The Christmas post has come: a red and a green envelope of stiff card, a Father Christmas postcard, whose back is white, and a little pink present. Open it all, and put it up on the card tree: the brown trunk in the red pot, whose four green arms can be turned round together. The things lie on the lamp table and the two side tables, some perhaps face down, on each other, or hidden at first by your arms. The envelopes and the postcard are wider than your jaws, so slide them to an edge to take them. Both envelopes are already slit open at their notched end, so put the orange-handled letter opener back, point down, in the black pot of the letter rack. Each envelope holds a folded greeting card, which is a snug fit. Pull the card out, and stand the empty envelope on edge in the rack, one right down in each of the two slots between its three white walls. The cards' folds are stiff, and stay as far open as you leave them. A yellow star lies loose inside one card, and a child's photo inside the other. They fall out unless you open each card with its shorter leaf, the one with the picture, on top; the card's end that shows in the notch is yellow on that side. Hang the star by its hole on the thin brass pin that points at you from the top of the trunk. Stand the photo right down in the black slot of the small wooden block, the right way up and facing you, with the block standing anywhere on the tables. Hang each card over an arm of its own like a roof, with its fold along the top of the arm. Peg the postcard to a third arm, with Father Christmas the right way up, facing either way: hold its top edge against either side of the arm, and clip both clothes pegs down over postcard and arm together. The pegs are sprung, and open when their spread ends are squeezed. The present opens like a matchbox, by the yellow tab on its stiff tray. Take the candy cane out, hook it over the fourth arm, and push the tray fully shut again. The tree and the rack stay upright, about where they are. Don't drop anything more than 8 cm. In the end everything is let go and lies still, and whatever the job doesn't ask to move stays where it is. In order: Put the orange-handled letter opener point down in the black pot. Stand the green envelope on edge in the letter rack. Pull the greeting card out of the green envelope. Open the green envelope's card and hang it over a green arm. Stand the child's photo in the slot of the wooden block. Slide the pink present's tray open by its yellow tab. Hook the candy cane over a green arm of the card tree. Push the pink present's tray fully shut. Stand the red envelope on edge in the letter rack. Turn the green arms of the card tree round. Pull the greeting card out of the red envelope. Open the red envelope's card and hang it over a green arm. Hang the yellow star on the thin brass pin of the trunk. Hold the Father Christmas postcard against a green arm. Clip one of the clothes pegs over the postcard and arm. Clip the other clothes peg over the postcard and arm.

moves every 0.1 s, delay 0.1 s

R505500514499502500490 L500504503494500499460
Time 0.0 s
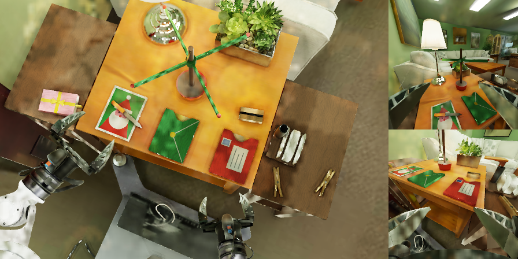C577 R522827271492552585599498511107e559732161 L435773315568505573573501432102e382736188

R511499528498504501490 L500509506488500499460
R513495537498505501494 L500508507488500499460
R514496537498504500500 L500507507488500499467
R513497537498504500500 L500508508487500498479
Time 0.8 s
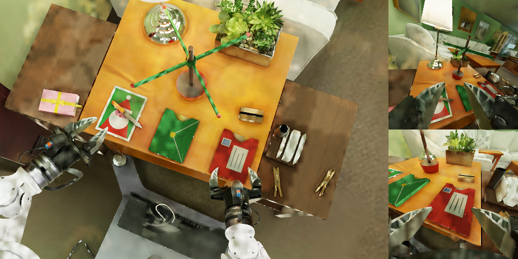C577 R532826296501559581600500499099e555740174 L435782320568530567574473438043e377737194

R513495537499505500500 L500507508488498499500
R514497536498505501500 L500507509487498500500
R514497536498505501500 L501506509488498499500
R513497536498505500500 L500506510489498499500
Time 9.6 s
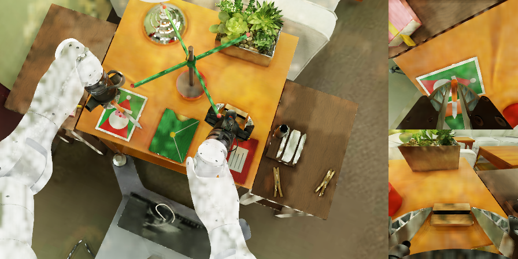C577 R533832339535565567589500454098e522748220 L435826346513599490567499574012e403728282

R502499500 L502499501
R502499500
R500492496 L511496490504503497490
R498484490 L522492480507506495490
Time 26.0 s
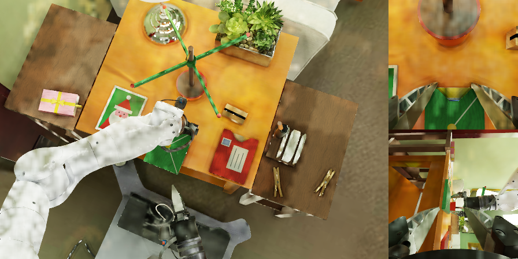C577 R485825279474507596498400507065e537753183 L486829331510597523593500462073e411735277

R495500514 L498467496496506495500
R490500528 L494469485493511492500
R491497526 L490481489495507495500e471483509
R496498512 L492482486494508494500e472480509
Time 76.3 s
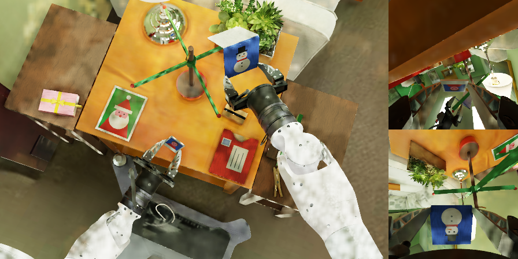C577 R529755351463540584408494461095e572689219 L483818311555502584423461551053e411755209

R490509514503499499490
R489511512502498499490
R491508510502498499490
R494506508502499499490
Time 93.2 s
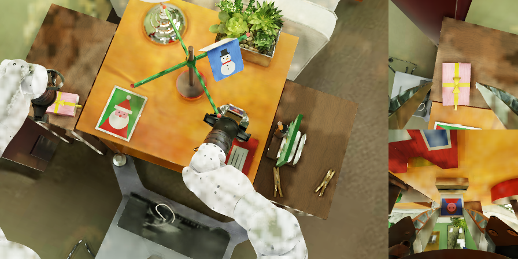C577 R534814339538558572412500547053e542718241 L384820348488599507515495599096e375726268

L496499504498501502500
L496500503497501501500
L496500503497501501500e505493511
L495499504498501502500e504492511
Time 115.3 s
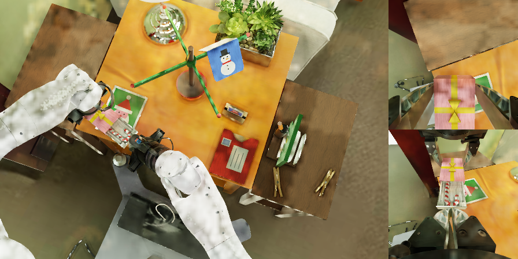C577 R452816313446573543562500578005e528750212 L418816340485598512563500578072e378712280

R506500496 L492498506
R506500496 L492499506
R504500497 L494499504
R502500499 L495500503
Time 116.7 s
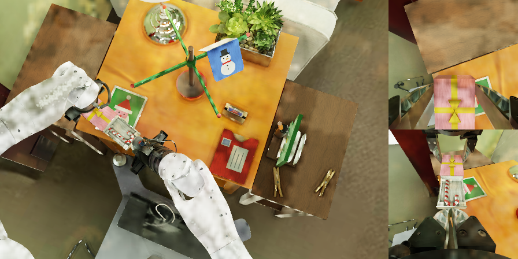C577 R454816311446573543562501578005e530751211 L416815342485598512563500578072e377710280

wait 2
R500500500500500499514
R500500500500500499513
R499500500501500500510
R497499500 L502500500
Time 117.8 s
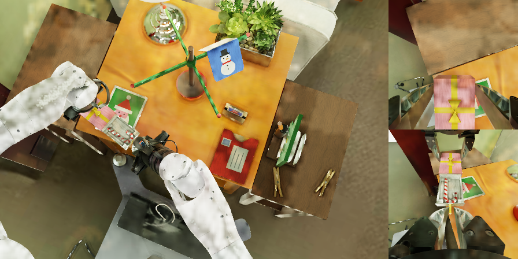C577 R456813311448574543563500578017e530750212 L415815342484598512562500578072e377710280

R482470507492500496500 L502500500
R477473510495499497500 L502500500
R480492507498499497500 L502500499
R482504506 L502500499
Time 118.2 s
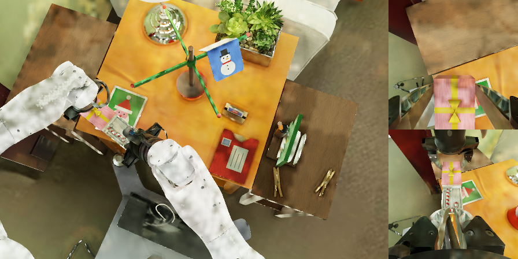C577 R450805314453580537564502577017e526747220 L415815342484598512562500578072e377710280

R482507505499498498500
R485505505
R487503504500499498500
R489503503
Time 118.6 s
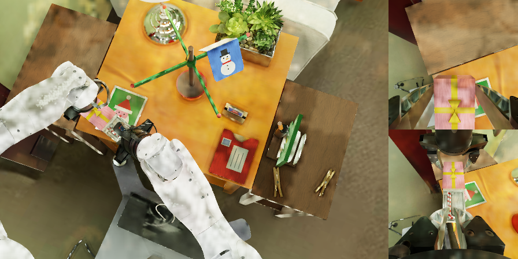C577 R446807316455582536563501577017e522746224 L415815342484598512562500578072e377710280

R490502503
R491502503500499499500
R492502502
R491502502
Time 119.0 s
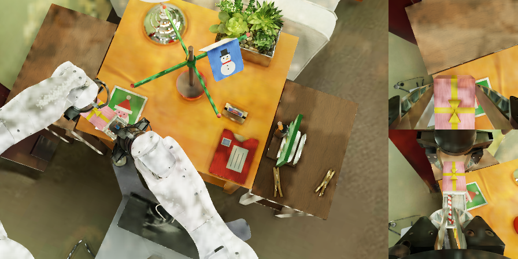C577 R444808317456583535563501578017e519745225 L415815342484598512562500578072e377710280

R493502502
R494500501
R496499500
R497499500
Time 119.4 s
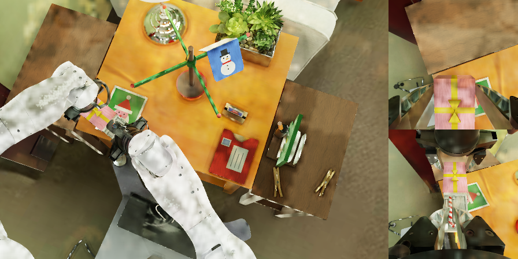C577 R443809317456583535563501578017e518745226 L416815342484598512562500578072e377710280

R497499500
R497499500
R497500500
R497500500
R497500500
R497499500
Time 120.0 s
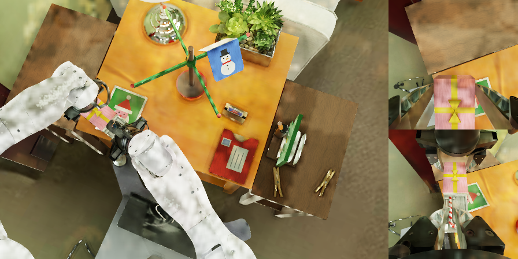C577 R442809318456583535563501578017e517745227 L416815342484598512562500578072e377710280

R497499500
R498499500
R498499499
R498499499
R494505502500499500500
R490510505
R490511505
R492509504
R494508503
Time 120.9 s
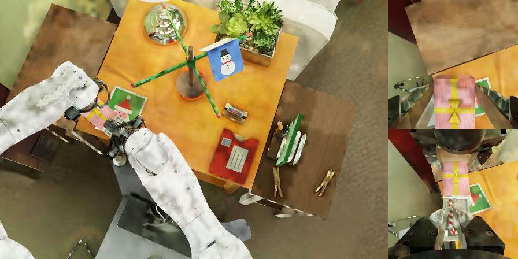C577 R440813319456583535562501578017e514744228 L416815342484598512562500578072e377710280

R494506502
R495503501
R496503501
R495504502
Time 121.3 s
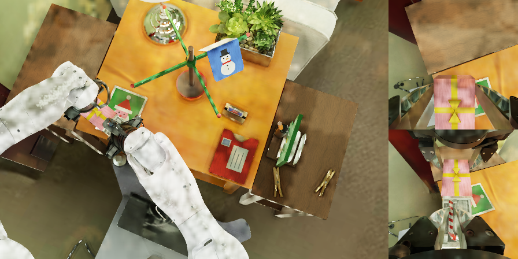C577 R439815320456583535562501578017e512744229 L416815342484598512562500578072e377710280

R495505502
R495504502
R497502501500499500484
R498501500500499500484
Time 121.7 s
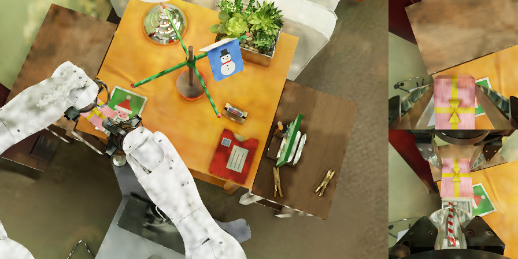C577 R438816321456583534562501578008e511743229 L416815342484598512562500578072e377710280

R498500500500499500493
R498500500500500500493
R498500500500500500493
hold
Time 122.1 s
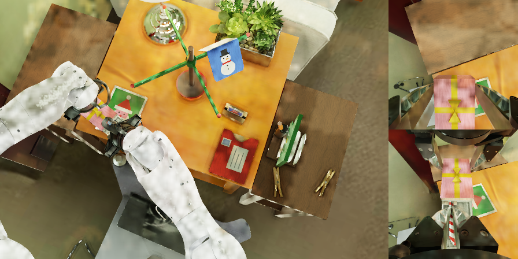C577 R438816321456583534562501578008e512743230 L416815342484598512562500578072e377710280

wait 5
R499490499
R500479499
R506472501504498499493
R513470504507496498493
R523474503510494497493
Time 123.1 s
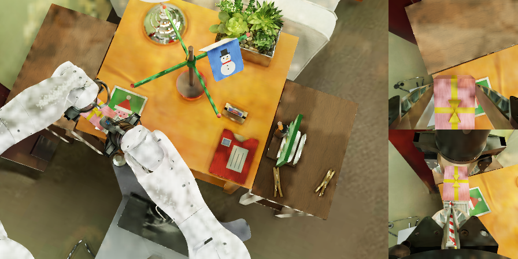C577 R441806321456582538559495581008e518743229 L416815342484598512562500578072e377710280

R528475504513492496493
R524483501510494496493
R524483499510494496493
R527481497511492496493
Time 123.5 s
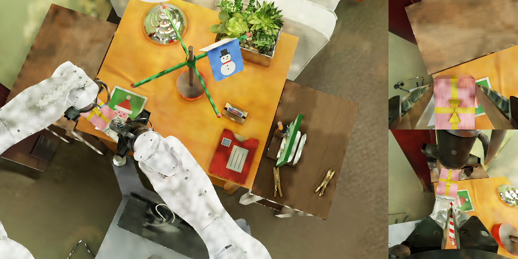C577 R449799322457578545552481583008e528742226 L416815342484598512562500578072e377710280

R527484498510494496493
R527485496510494495493
R528483493511493495493
R529485494510494495493
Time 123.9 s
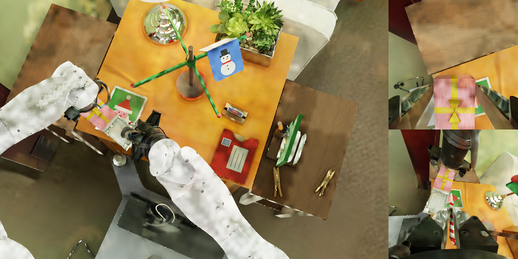C577 R461793320457574552542465584008e540741220 L416815342484598512562500578072e377710280

R530486493510495495493
R531485491510494495493
R531487491509495495493
R517493494515481483493
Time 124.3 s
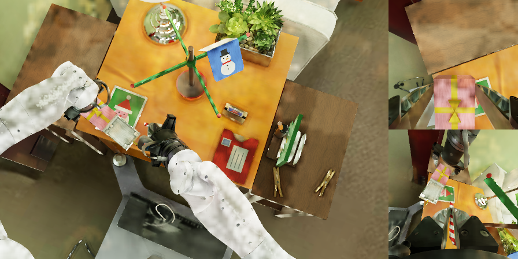C577 R473787318458569559533451581008e552736215 L416815342484598512562500578072e377710280

R505497497522467471493
R500501496523462467493
R501502496522462466493
R501502497522462466493e513466518
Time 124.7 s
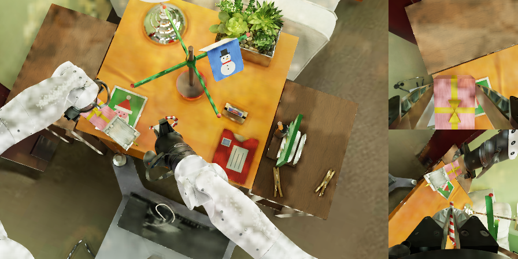C577 R474786318458568560458427553008e560724218 L416815342484598512562500578072e377710280

R501501498522462467493
R502502497522462467493
R502502498523463467493
R516497495517477478493
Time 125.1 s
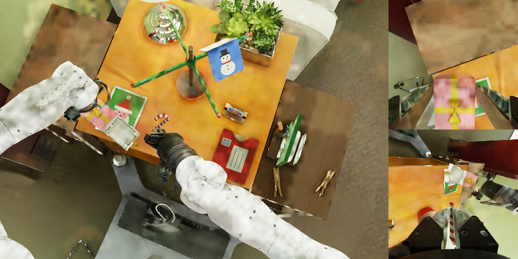C577 R474786318458568560416446501008e564714221 L416815342484598512562500578072e377710280

R528492490511490489493
R532491490508496494493
R530490489508496494493
R532489490509496494493
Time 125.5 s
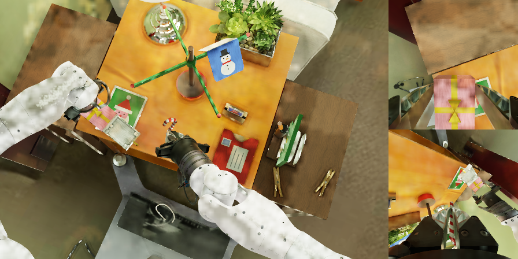C577 R486782314460563566410460483008e571707214 L416815342484598512562500578072e377710280

R532490490509497494493
R533491492509497494493
R533490492509496493493
R534491494508498493493
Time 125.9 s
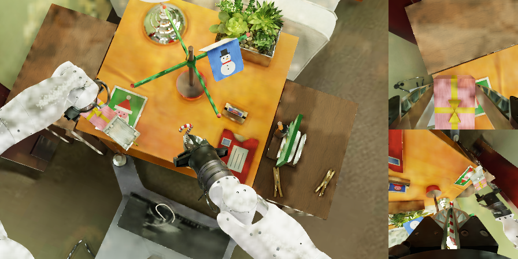C577 R498779311462559571408471474008e576704205 L416815342484598512562500578072e377710280

R533491496508498493493
R532491497508498493493
R531492498507498493493
R518494499504499496493
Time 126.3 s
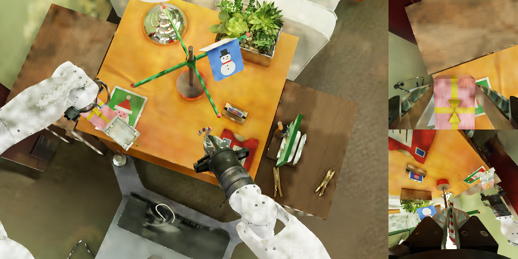C577 R511775310465554576406485468008e579700196 L416815342484598512562500578072e377710280

R515495502504500497493
R515495503504499496493
R517496503503500496493
R514496503503500497493
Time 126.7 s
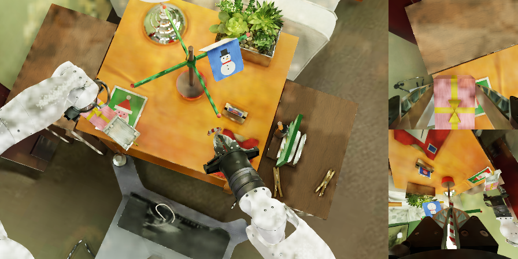C577 R516774311467552578406490467008e579699193 L416815342484598512562500578072e377710280

R510497503503500497493
R509498502502500498493
R508497502502500498493
R509497502
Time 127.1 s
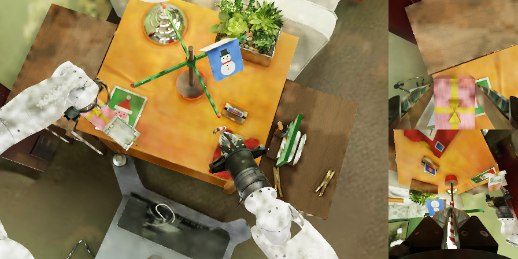C577 R519773312468551580406495466008e580698192 L416815342484598512562500578072e377710280

R508497502502500498493
R508497502
R505499501
R502499501
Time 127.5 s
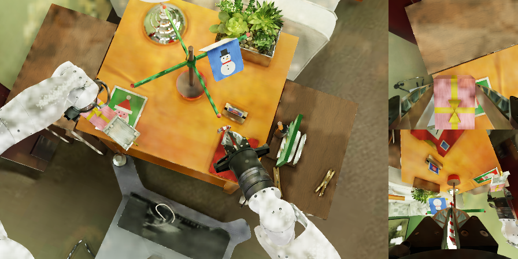C577 R522772312469550581406497465008e580698192 L416815342484598512562500578072e377710280

hold
hold
R498505508
R496511517
R494517520
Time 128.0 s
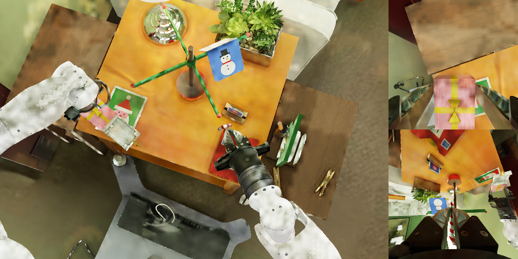C577 R521774315469550581406497465008e579699194 L416815342484598512562500578072e377710280

R494517520
R496511512
R497508511
R498509513
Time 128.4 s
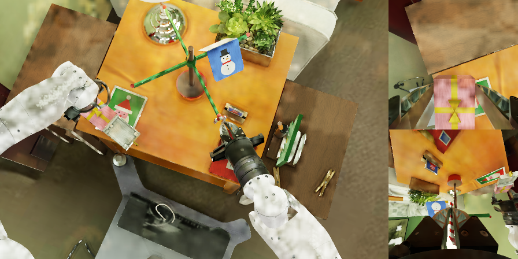C577 R519780322469550581406497465008e577702203 L416815342484598512562500578072e377710280

R496510513
R497506507
R497503505
R497502506500500502493
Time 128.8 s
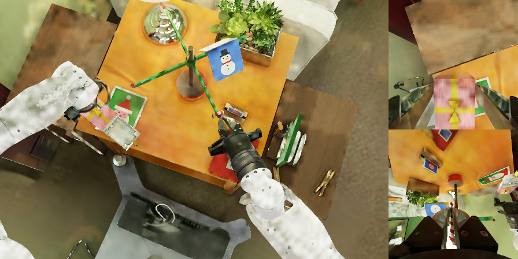C577 R518782325469550581406497465008e576704206 L416815342484598512562500578072e377710280

R496503507
R498502504
R497502504499500501493
R497502505499500502493
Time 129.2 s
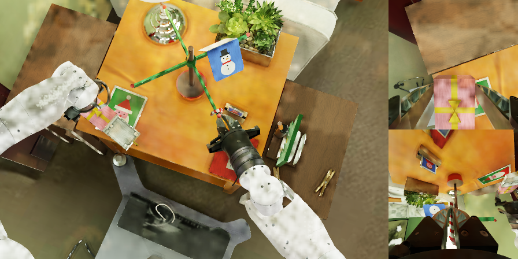C577 R517783327468550580406495465008e575705208 L416815342484598512562500578072e377710280

R497502506
R497502505500500502493
R498501503
hold
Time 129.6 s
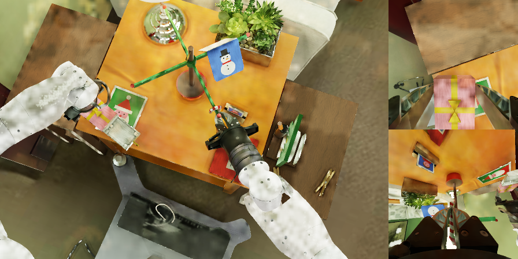C577 R516784329466549580407493465008e574706210 L416815342484598512562500578072e378711280

hold
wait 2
R499500499499500500527 L509494506500496500490
R500500499499500500527 L517488511500492500490
R505497488500500500520 L525483516501490499490
